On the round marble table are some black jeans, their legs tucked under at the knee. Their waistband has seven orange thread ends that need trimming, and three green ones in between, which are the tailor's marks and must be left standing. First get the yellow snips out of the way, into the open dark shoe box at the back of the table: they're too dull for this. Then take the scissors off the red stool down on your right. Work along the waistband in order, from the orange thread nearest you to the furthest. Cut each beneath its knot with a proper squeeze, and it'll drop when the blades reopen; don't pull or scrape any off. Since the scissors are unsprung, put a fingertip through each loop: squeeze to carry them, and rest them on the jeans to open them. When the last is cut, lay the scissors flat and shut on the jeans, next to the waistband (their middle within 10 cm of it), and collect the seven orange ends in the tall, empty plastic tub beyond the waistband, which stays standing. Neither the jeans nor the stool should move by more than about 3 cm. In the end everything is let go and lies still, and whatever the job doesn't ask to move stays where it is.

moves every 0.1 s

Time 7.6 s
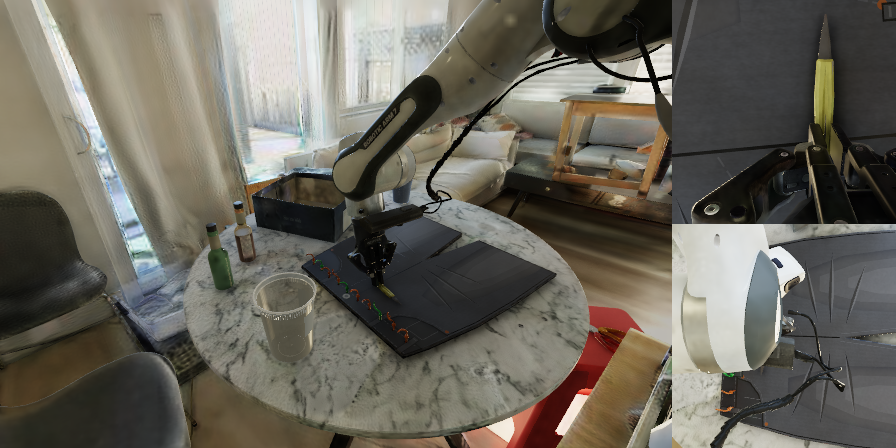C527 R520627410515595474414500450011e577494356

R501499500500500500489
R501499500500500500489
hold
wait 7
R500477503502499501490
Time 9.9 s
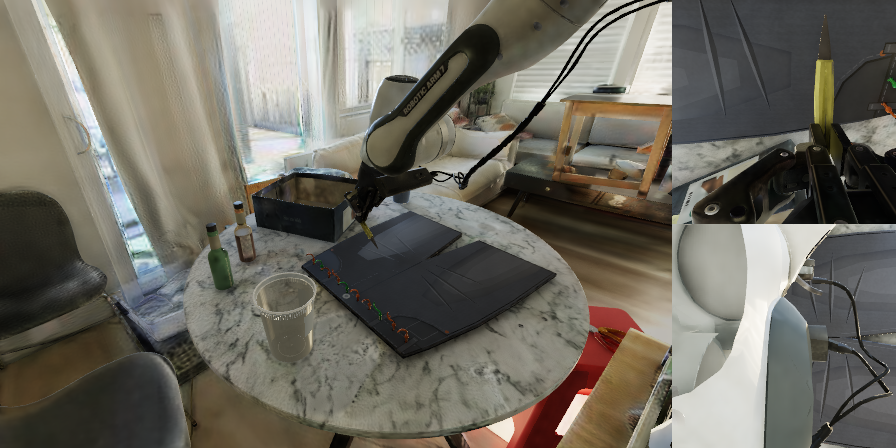C527 R511595440479594527418498443011e589478345

R482453560515493507490
R479454563514494507490
R475457564514494507490
R472468559511494506490
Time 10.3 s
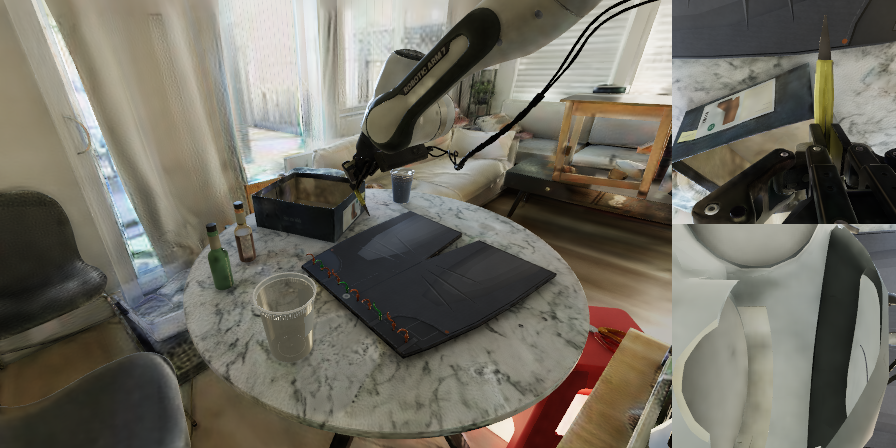C527 R508579457471587540421501439011e590479346

R469479555509495504490
R468487553507496504490
R472495541505497503490
R471499541503497502490
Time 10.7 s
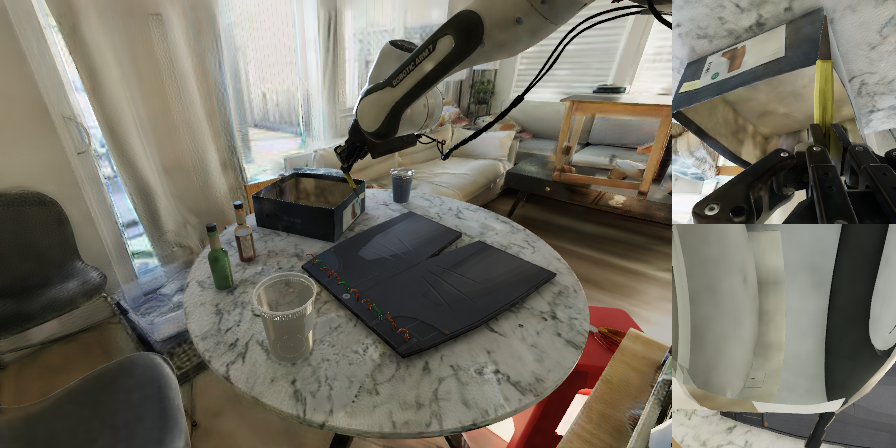C527 R502573469467583545422503437011e588483351

R469501543503497502490
R466500548502497502490
R472503539
R471504541501498501490
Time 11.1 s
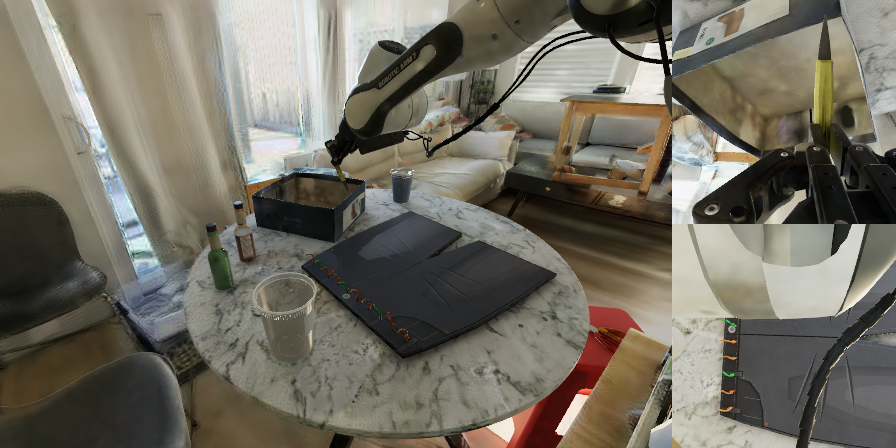C527 R495571478464580548423503437011e584490357

R469504543
R465504547
R470505539
R470514539501498500490
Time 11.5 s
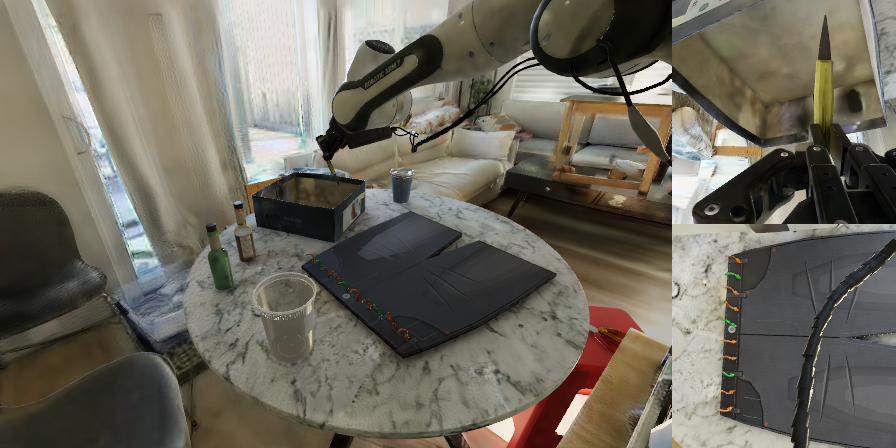C527 R489569488464580548422502437011e580500364

R470524539
R470528538501498500490
R476539530
R483547522
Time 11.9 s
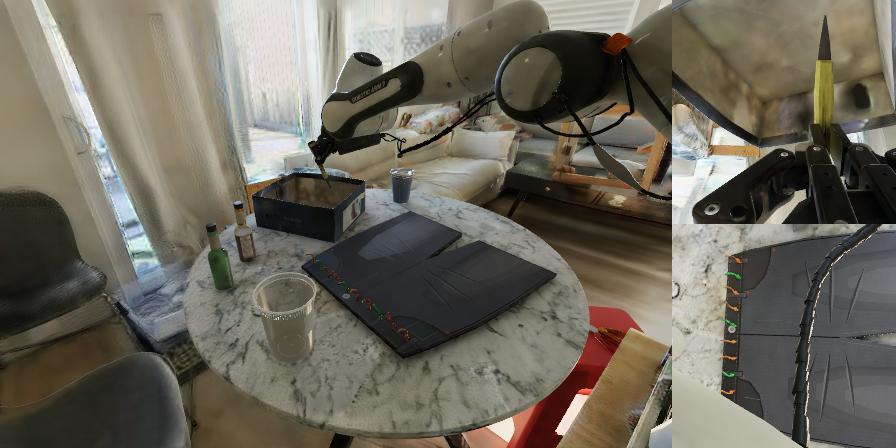C527 R483576495463580548423502436011e575514369

R490553515
R493541511
R494539509
R495540508
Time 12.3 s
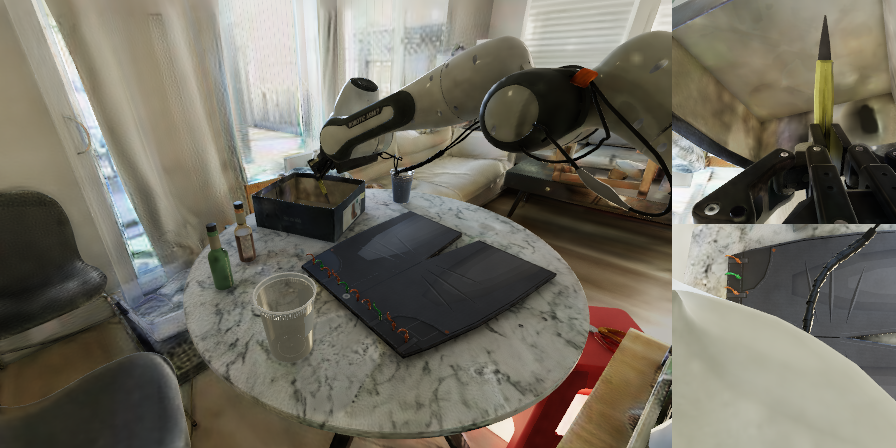C527 R482589497463580547423502436011e573524372

R495544507
R496538506
R496536506
R496531506
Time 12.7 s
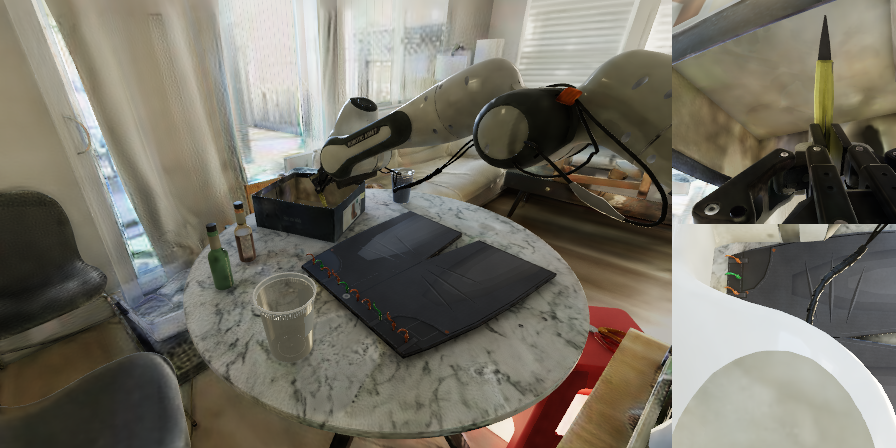C527 R481600497463580547423502436011e573530373

R496527506
R496524506
R497521506
R497519506
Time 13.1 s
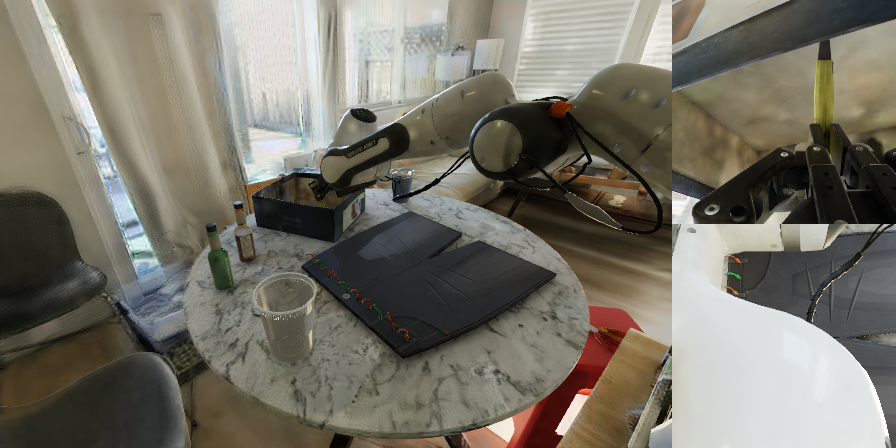C527 R481606497463580547423502436011e572534373

R497517506
R497516505
R498516505
R498516505
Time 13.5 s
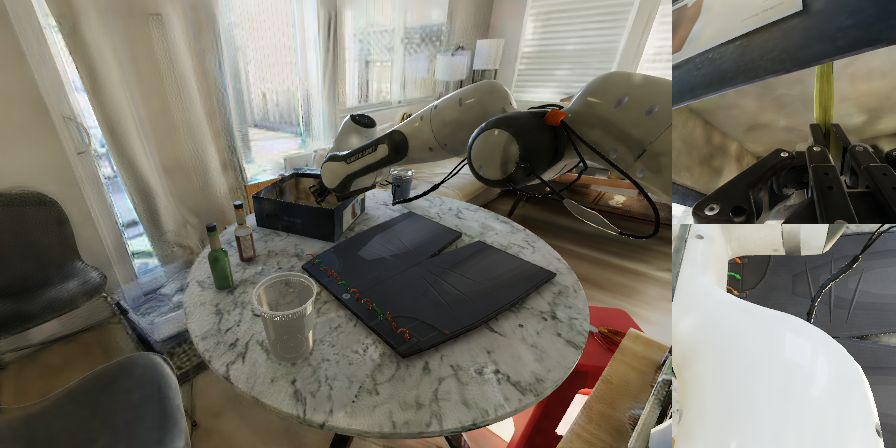C527 R481609497463580547423502436011e572537374

R498514505
R498511505502499500519
R498508504502499500519
R498507504502499500518
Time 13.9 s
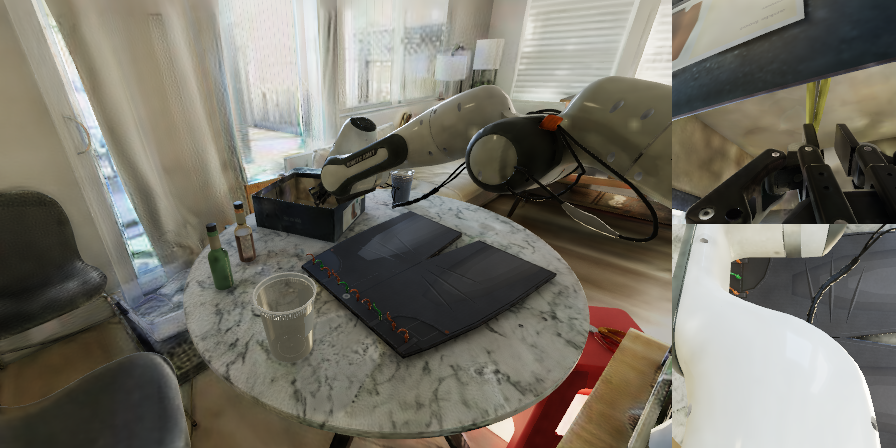C527 R481610498463580547423502436025e572538374

R498506504502499500509
R499507503
R499507503
R499505502
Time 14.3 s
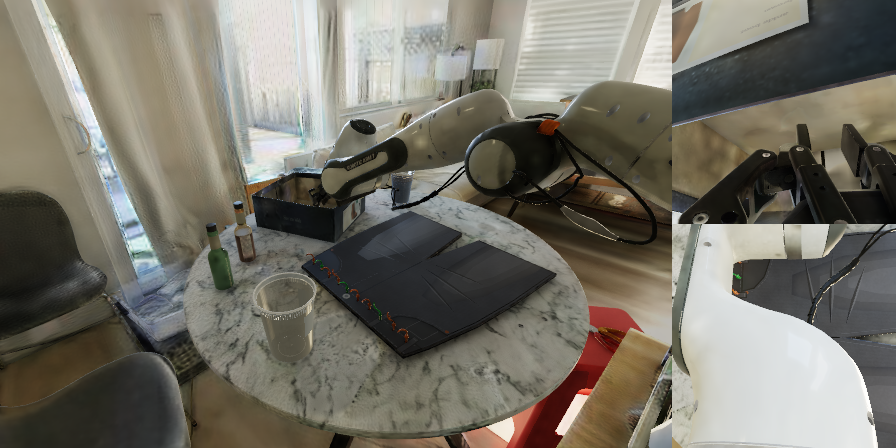C527 R481612498463580548423503436030e572540374

R499502502
hold
R499498500
R500498500
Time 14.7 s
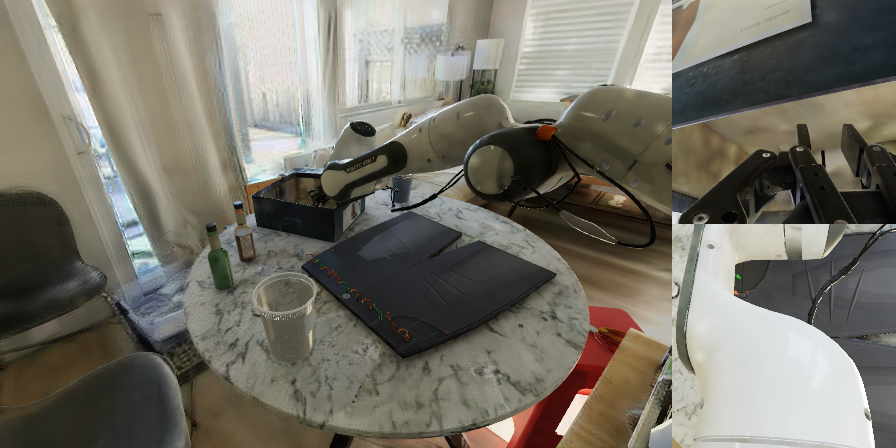C527 R480612499462579549423503436030e572542374

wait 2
R501501499
R501501499
R502501499
R502501499
R502501499
R502501499
R501501499
R501501498
R501501498
hold
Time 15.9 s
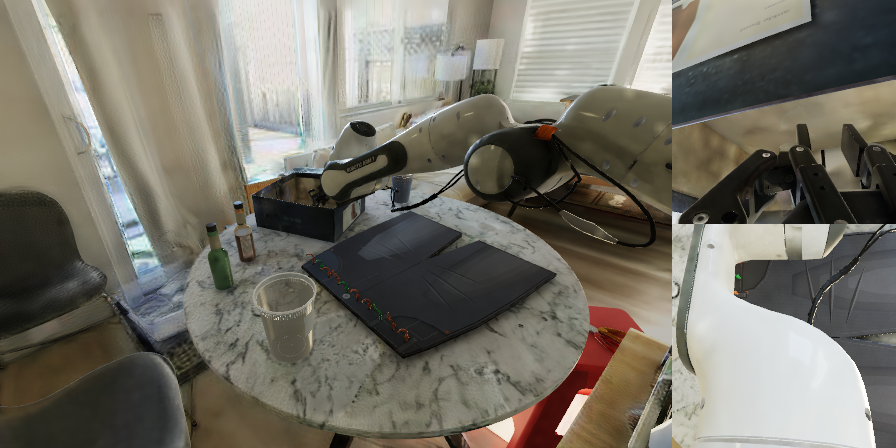C527 R480612499462579548423503436030e572542374

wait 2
R500498500
R500498500
R502475497
R504451495
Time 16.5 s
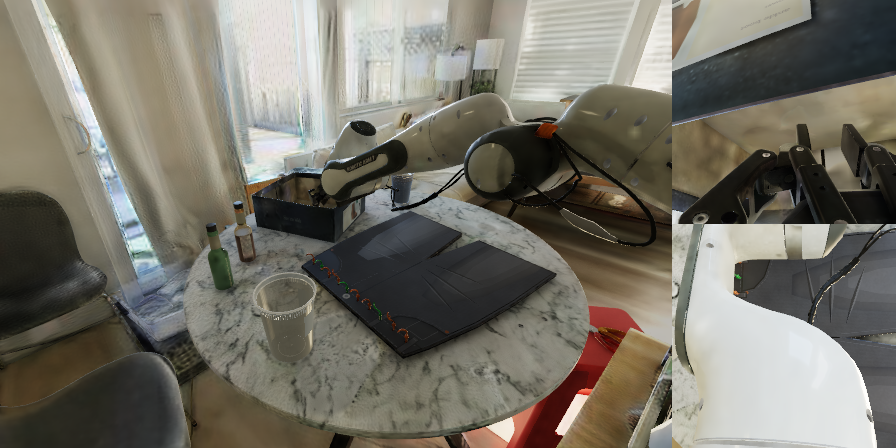C527 R480610499462579549424503436030e572539374

R509434488499500499500
R514426480498501499500
R523446467495502497500
R531469457492502496500
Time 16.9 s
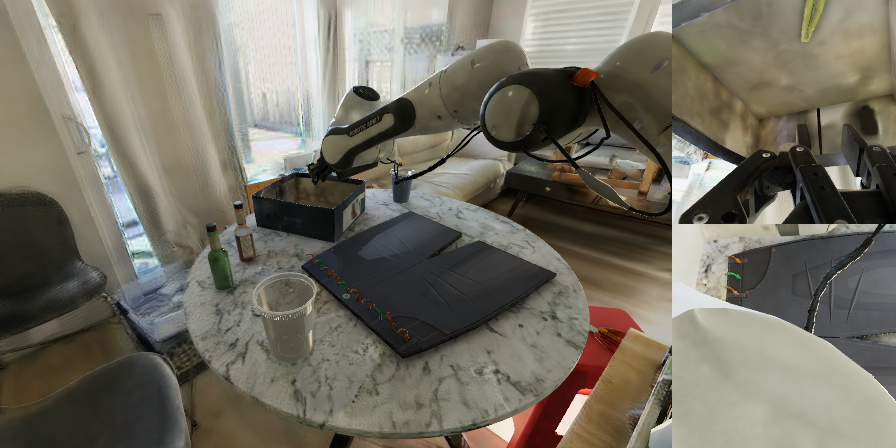C527 R482589496462579549424504435030e574521371

R537489450490503495500
R531500460492504497500
R531503460492505497500
R531503460493505498500
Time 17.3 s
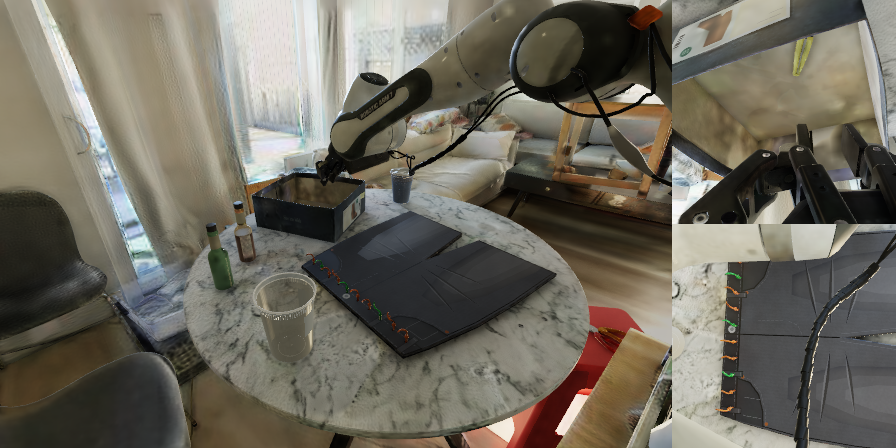C527 R490588484466584543424503435030e578505366

R533503458493505498500
R527500468495505499500
R528498468495505499500
R529498467495506499500
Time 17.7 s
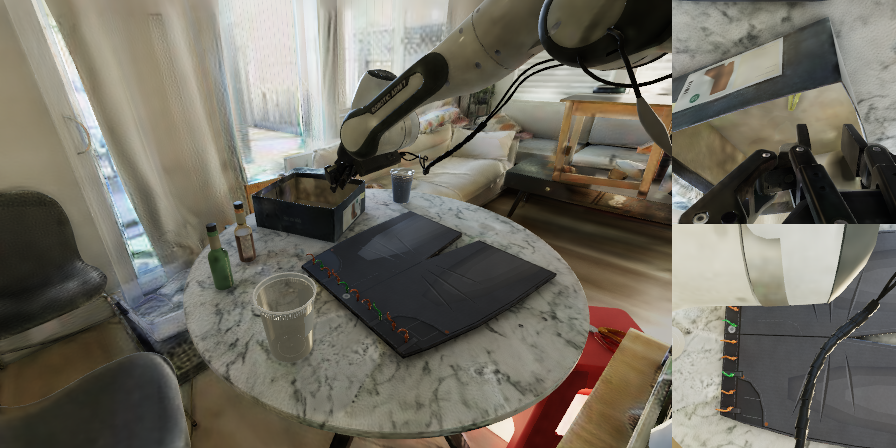C527 R497589474471588538423502436030e582495361

R532499464494506499500
R526498472496506500500
R529497473496506500500
R532497473495506500500
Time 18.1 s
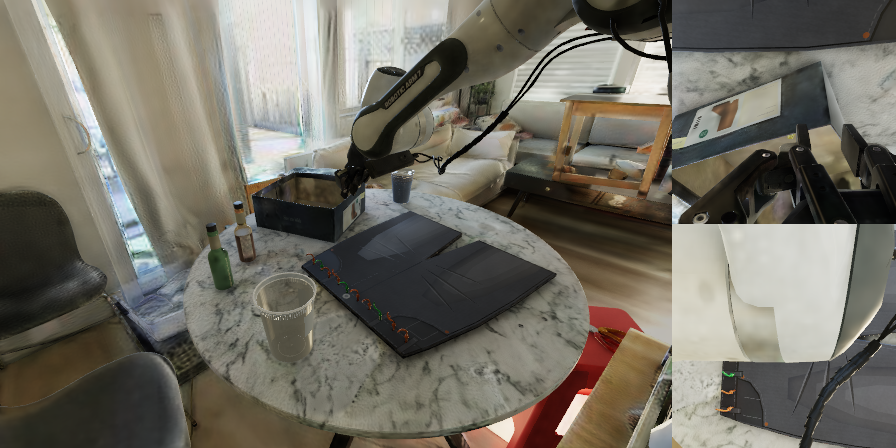C527 R505590464474591534422501437030e586488356

R536497471495506500500
R528496478496505500500
R530495479496505500500
R532495479495505500500
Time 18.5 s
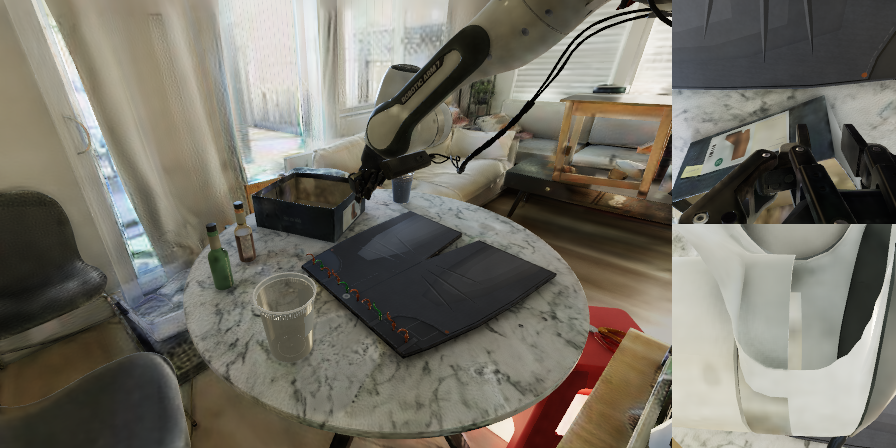C527 R515591456478593530421501438030e590482351

R538496477494505500500
R530496483495504500500
R532495485496503500505
R535495486496502500505
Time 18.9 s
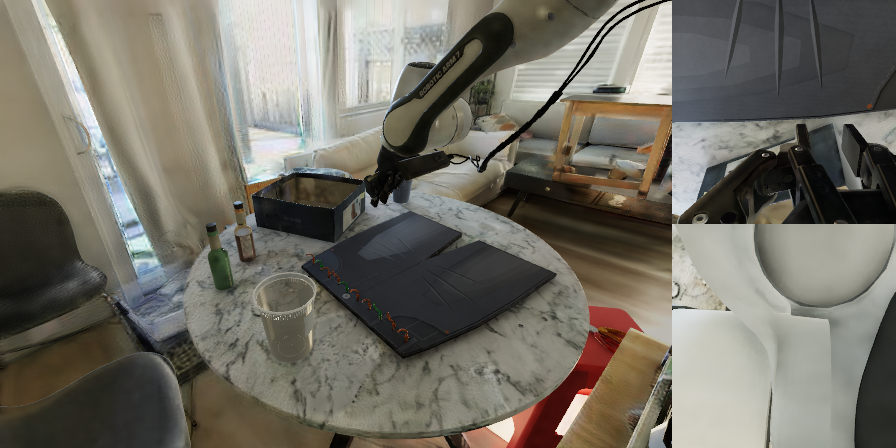C527 R525592450481594527420501440033e595477346

R540495485495502500500
R531494490496502500500
R532493490497502500500
R534493489497502500500
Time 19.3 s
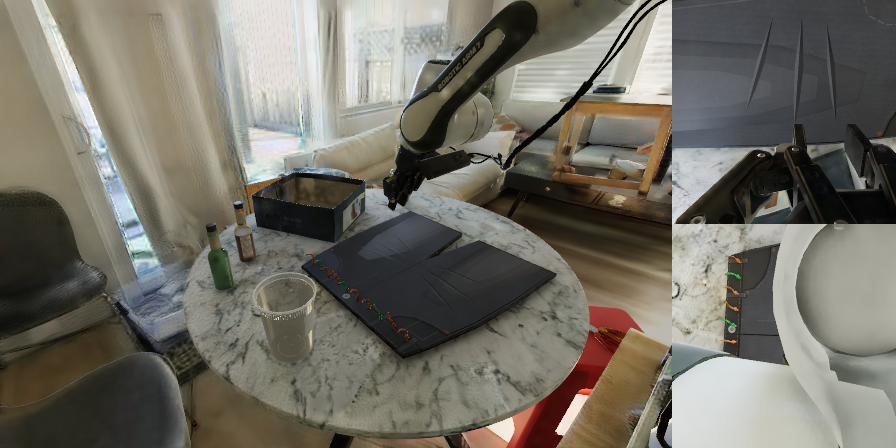C527 R537592446483596523420501440035e599473342

R539495488496502500500
R531494492497502500500
R532493492497502500505
R533493491497502500505
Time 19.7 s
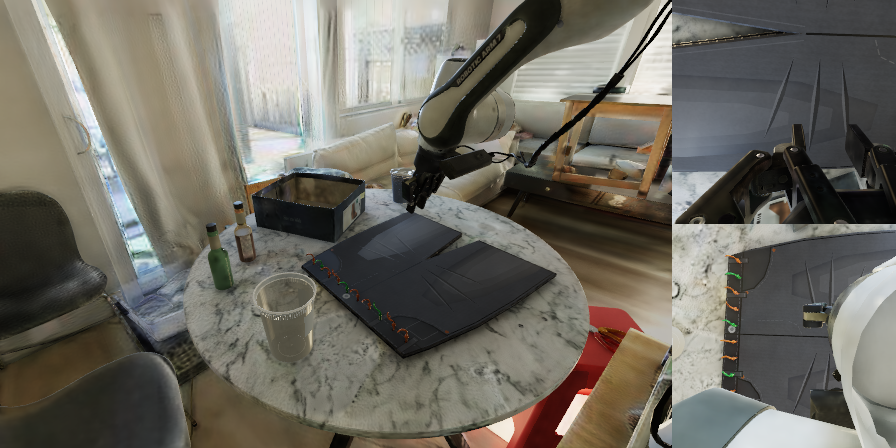C527 R548592441486597520420501440038e603471338

R538493490496502500500
R530493494497503501500
R532492495497503500500
R535493494497502500500
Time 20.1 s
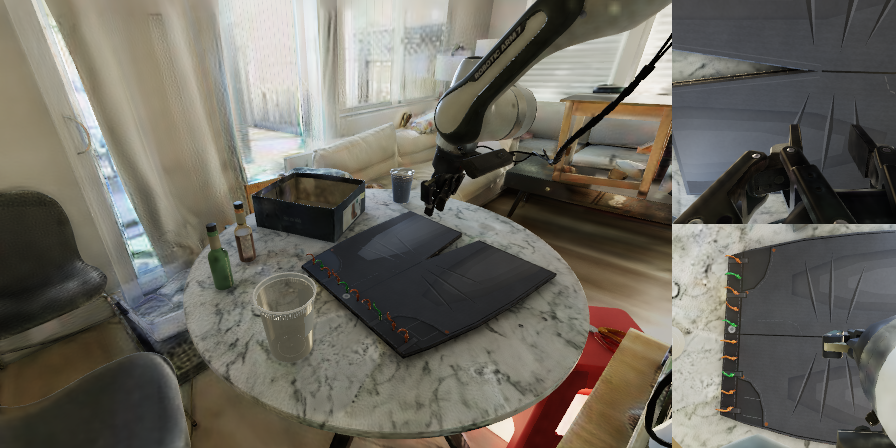C527 R559593437489598516420501440040e606468334

R540493492497502500500
R531493496498502501500
R532492495498503501500
R534492494497503500500
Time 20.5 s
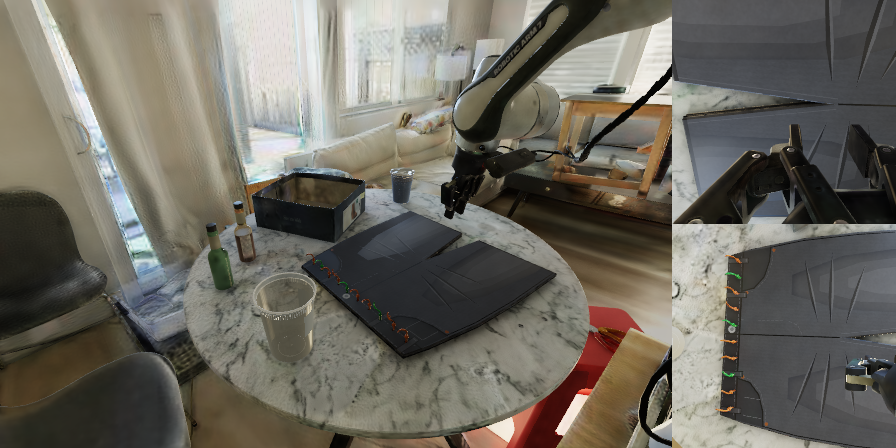C527 R570593432491599513420501440040e609467330

R539493493497502500500
R530492497498502500500
R532492497498502500506
R534492497498502500506
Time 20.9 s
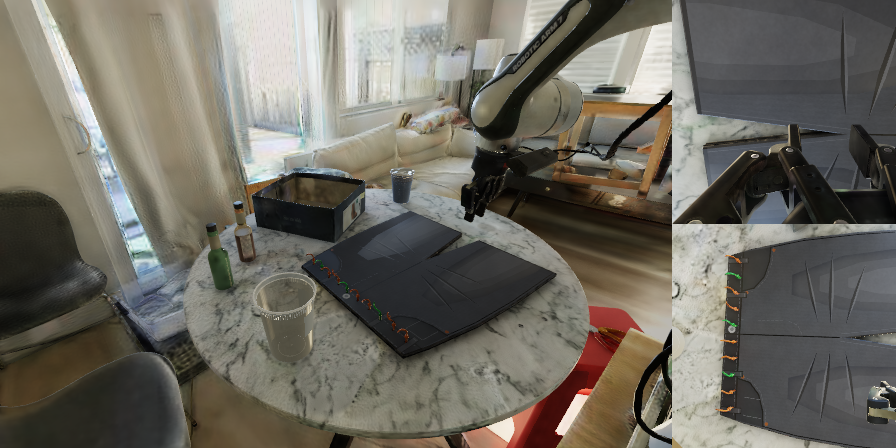C527 R579593429493599509420500440042e611465327

R540493496498502500505
R533493499
R535493500499502500500
R537494500499502499500
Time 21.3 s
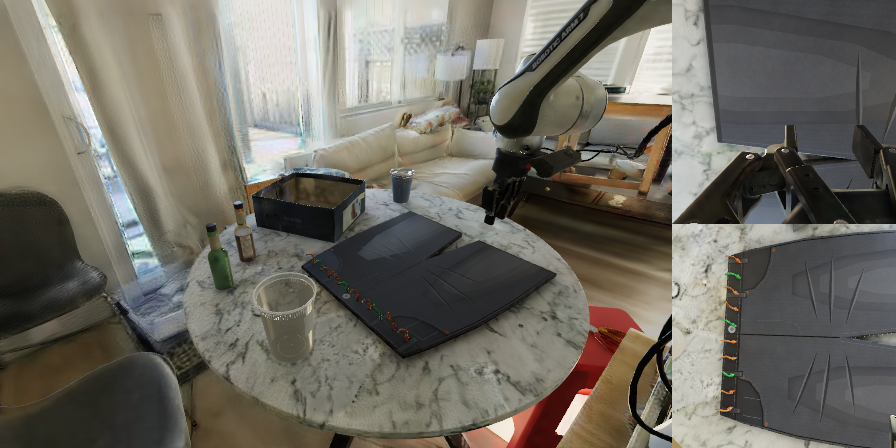C527 R592594424495600506420499440046e614465323

R542494499498502499500
R534494502
R536494503500502499500
R539495504500502499500
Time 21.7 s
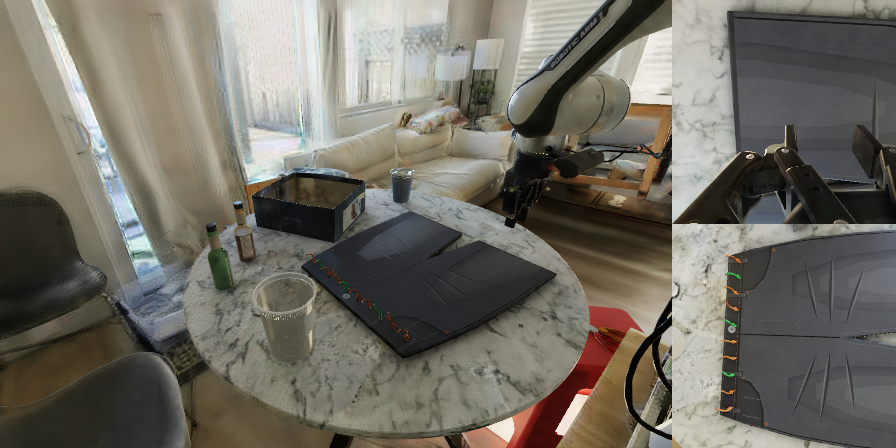C527 R603595422497600503419499441046e616464321

R545497503499502499500
R536496505
R538496506
R540497507500501499500
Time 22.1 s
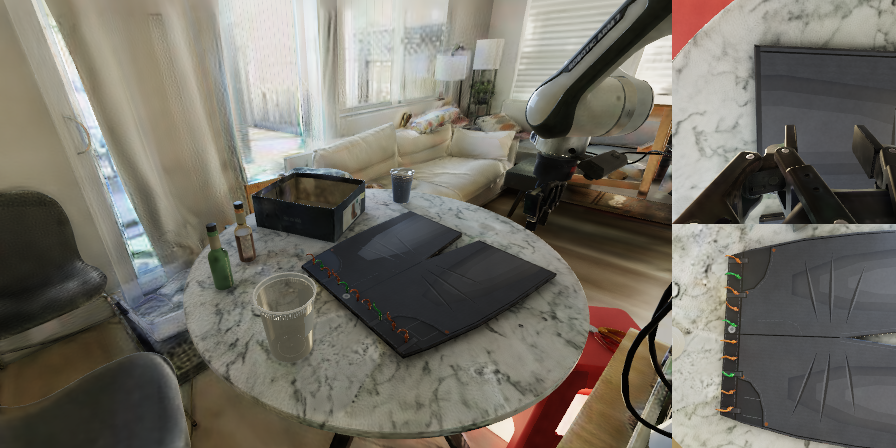C527 R614596419497600501419498441046e618464321

R546498507500501498505
R538497508500502499505
R539498510
R542500511501502499500
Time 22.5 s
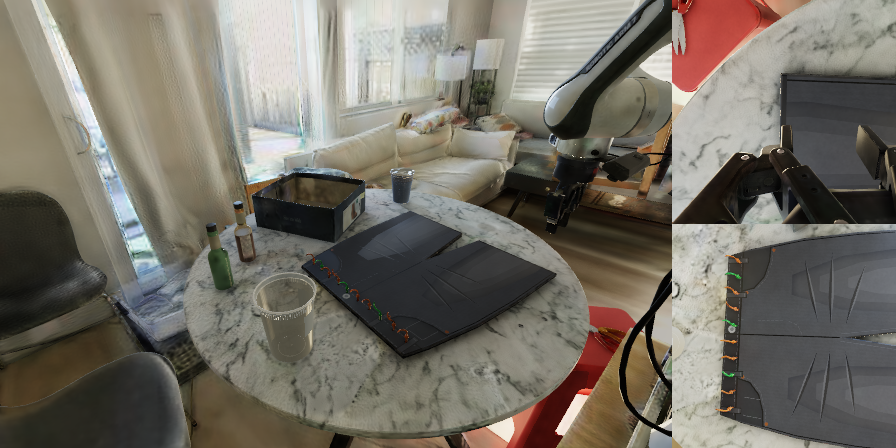C527 R625597418498600500419499441051e619464321

R548502511
R540502512
R542504514501502499500
R544505517
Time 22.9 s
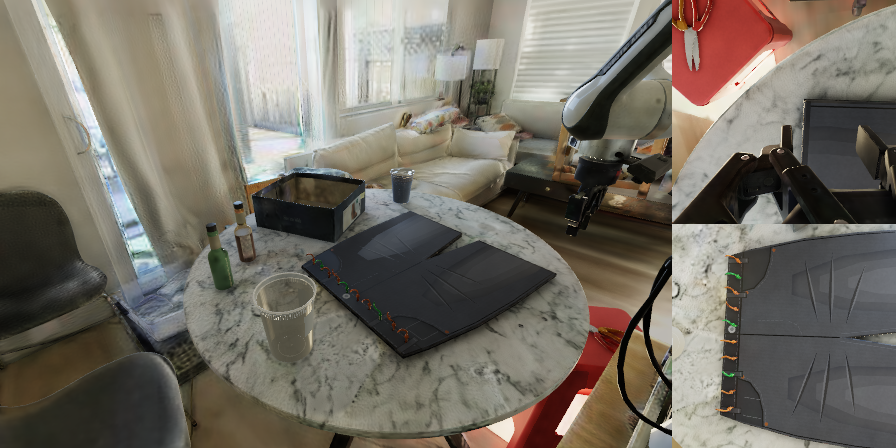C527 R634598416498600499419498441051e621464321

R551507519
R543505522501502498500
R545506524502502498500
R547507526502502498500
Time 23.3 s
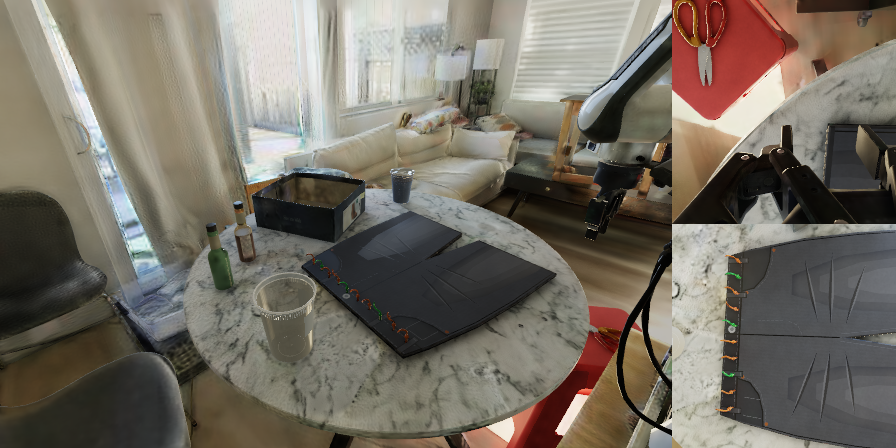C527 R646601415499600497419497441051e622465325

R553509527503503499500
R546507526503503499500
R547508527503503499500
R549508527503503499500
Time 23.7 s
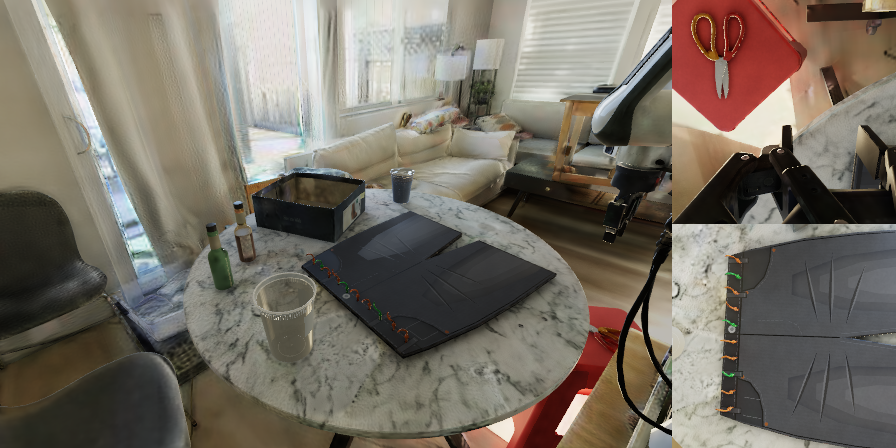C527 R658603416499600497419497441051e624466330

R554509528503503499500
R546508527503503499500
R548509526503503499500
R550510526504503499500
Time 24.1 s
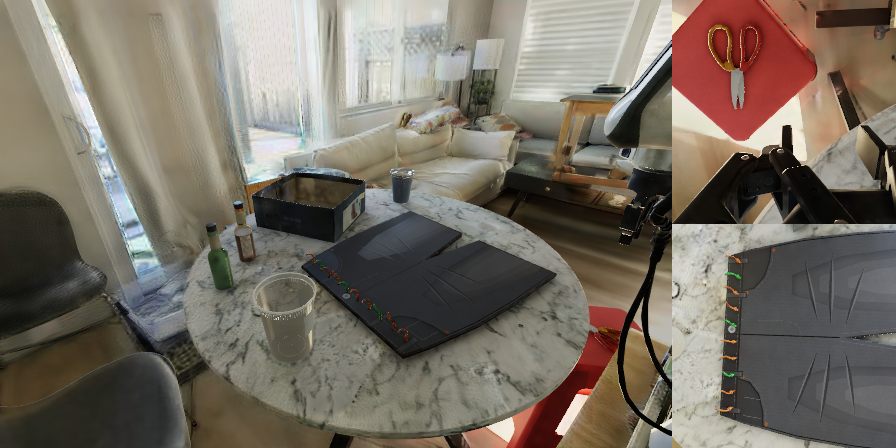C527 R668606417499600496419497442051e627468335

R556510527504503499500
R548508525503503498500
R549512525503502498500
R549516525503502498500
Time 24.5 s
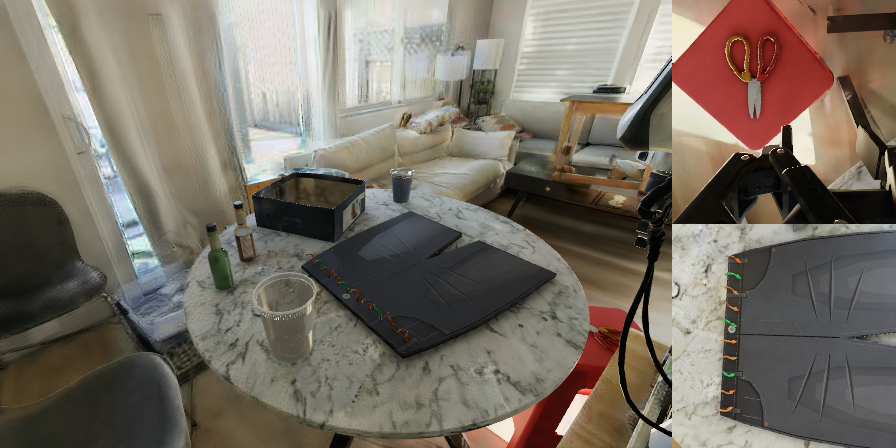C527 R679609418498600497418497442051e630471341

R554520526503502498500
R547517525503503498500
R543525524503503498500
R538532524503502498500
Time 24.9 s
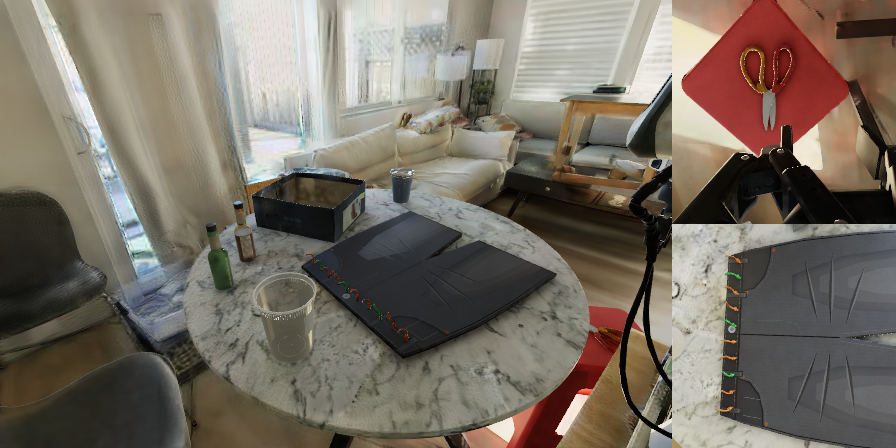C527 R689614418498600497418496443051e633476347

R537540524503502498500
R531533524503502498500
R526537524503502498500
R521540524504502498500
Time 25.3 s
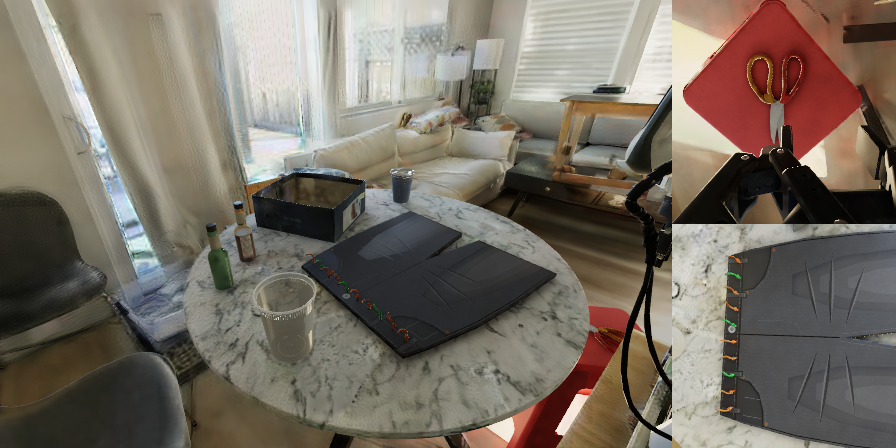C527 R694625419498600496418496443051e637481355

R519546523504502498500
R518537521504502498500
R518540520504502497500
R517542521504502497500
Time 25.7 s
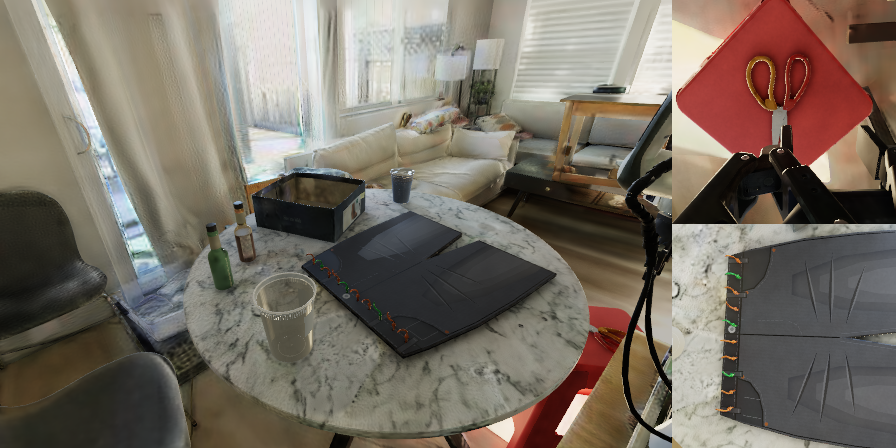C527 R694636419498600496418496443051e640488361

R516547521504502498500
R516539520503502498500
R517541520503502498500
R517544520504502498500
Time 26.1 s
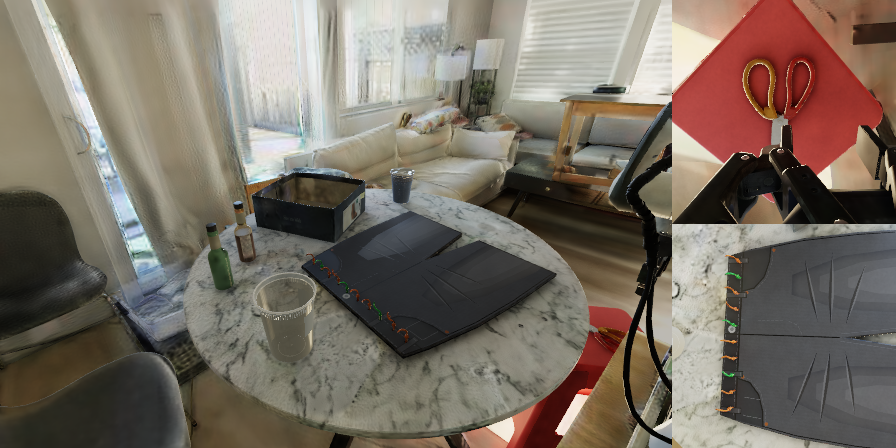C527 R694647419498600496418496443051e644495366

R516549520504502498500
R516541519504502498500
R516543519504502497500
R516546519504503497500
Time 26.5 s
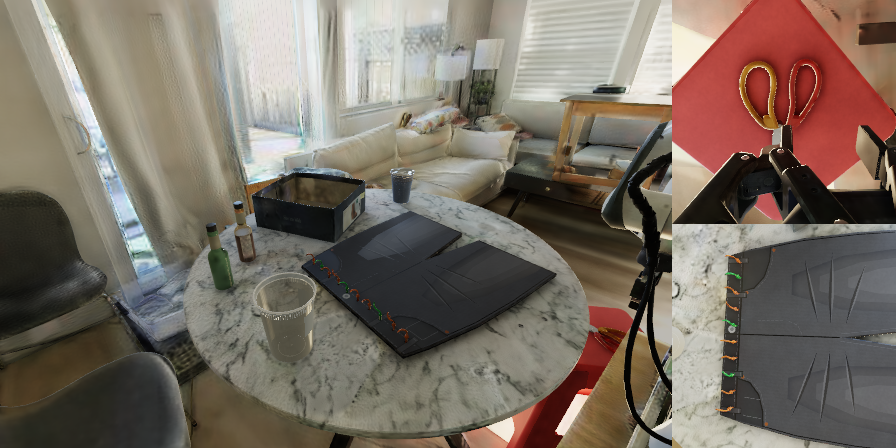C527 R694659419498600496418496442051e647503370

R516548519504503498500
R516542518504502498500
R517539518504502498500
R516535518504502498500
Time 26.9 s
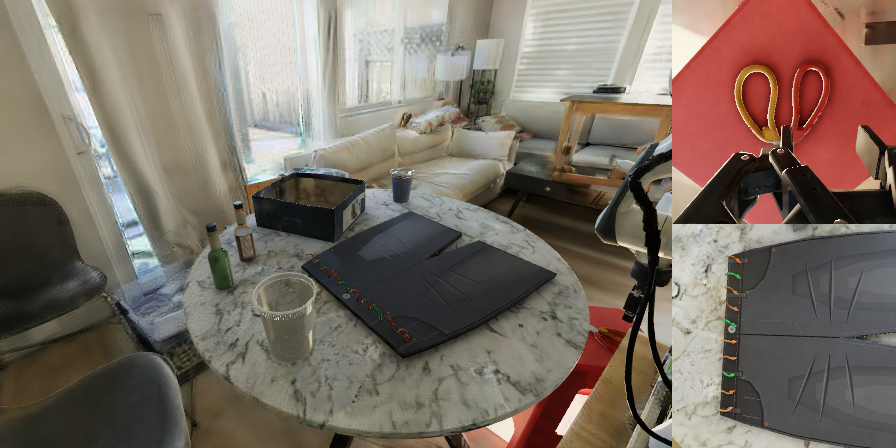C527 R694669420498600496418496442051e650511373

R515531518504503497500
R515528518504503497500
R514525517504503497500
R514522517504503498500
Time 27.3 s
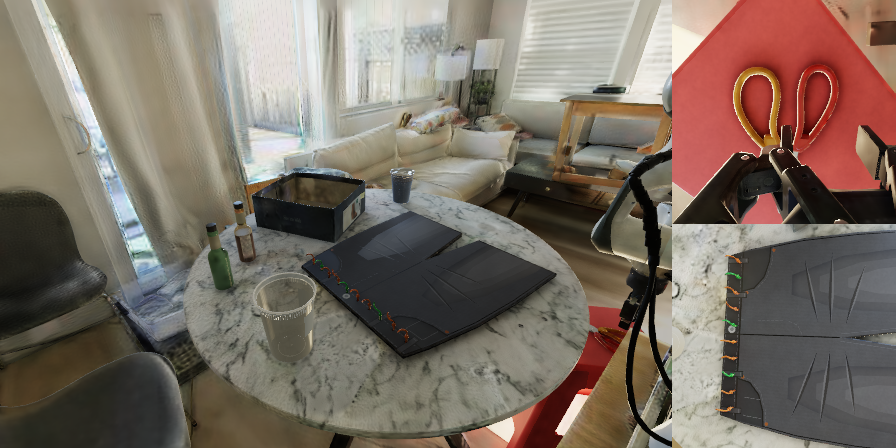C527 R695675420498600496418496442051e651516375

R514519516504503498500
R515518516504503498500
R515517515504503498500
R514517515504503498500
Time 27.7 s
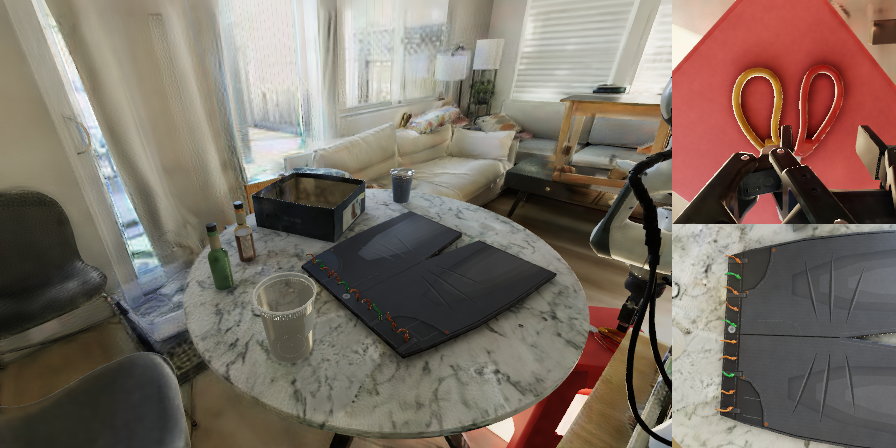C527 R695679421498600496418496443051e653519376

R513515514504502497500
R513512514504502497500
R513510514504502497500
R513508514504502498500
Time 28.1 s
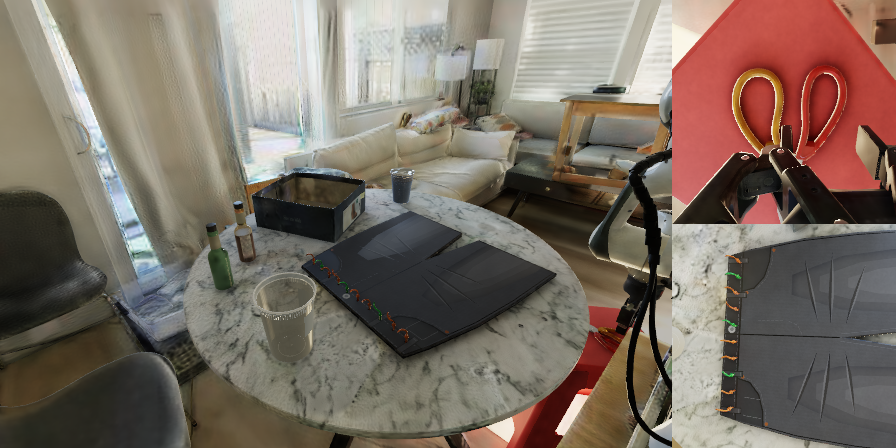C527 R695680421498600497418496443051e653521376

R513507514503502498500
R513507513503502498500
R511507511503502498500
R508506507
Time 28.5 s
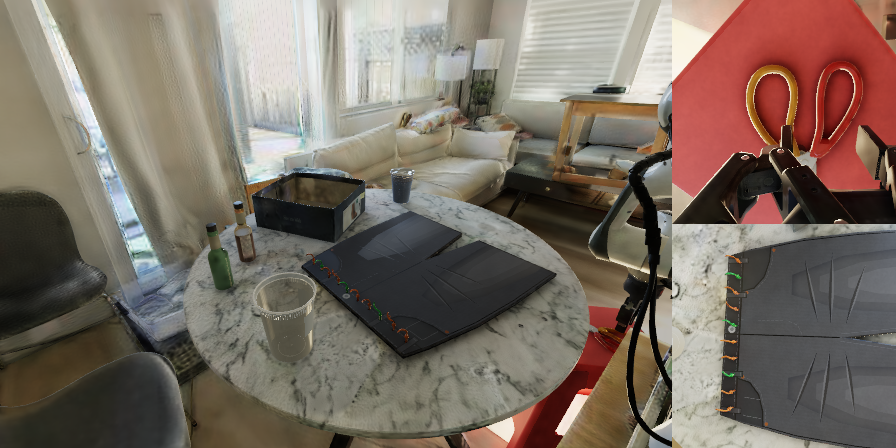C527 R697681423499600499417499444051e654523376

R505504504
R502501502
hold
R499498500
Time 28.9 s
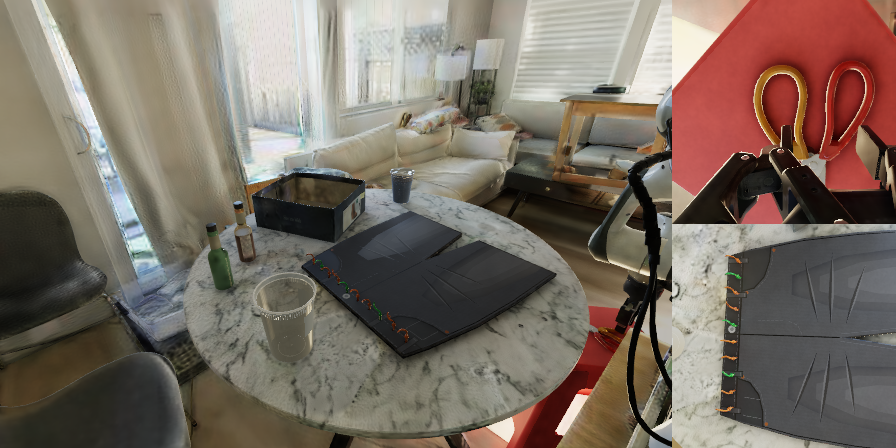C527 R698683424500600500417500444051e654525377

R499498499
R499498498
R499498498
R499498498
R499498498
R499498498
R499498498
R500511496
R502521494500499500500
R503529493
R504532495500498500500
